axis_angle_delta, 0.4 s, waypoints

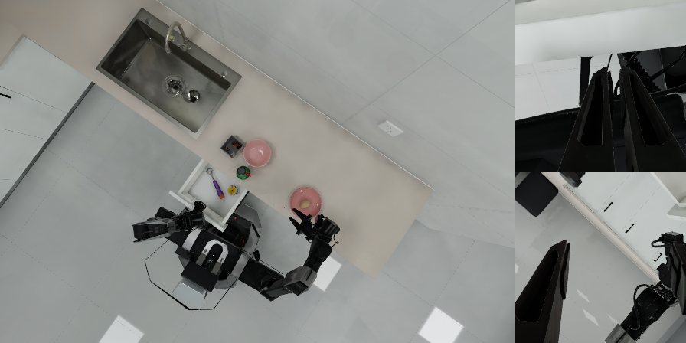R 396 -233 218, 22 84 -49, -73 -19 -66, 49. L 118 214 -22, 9 5 -99, -27 -96 -7, 5. Camera 422 -28 1478, 5 3 -100, 49 -87 0

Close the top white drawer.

right position: -0.1 0.0 0.1; rotation: -0.83 0.48 -0.27 0.5; gripper: 5.0
left position: 2.6 0.0 -4.0; rotation: 0.66 0.73 0.17 1.1; gripper: 0.4
